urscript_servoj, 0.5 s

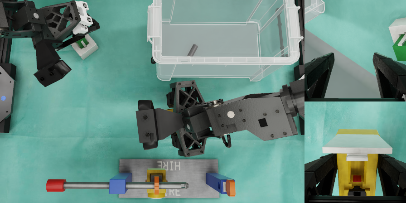R joints 12 13 19 -15 45 13, -58 -45 88, 12 28 -95, 98 13 16, 44. L joints 22 -17 51 11 20 88, 141 161 128, 28 -51 -81, -16 81 -57, 47. Camera -132 2 687, 19 1 -98, 1 -100 -1
servoj([0.2163, 0.2326, 0.3375, -0.2588, 0.7793, 0.2342]) # right
rq_move(81) # right
servoj([0.3894, -0.2981, 0.8939, 0.1901, 0.3501, 1.5389]) # left
rq_move(67) # left

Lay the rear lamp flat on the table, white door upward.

servoj([0.1979, 0.3340, 0.4174, -0.1271, 0.6903, 0.5815]) # right
rq_move(130) # right
servoj([0.8265, -0.1155, 0.7243, -0.0260, 0.8975, 1.9515]) # left
rq_move(103) # left
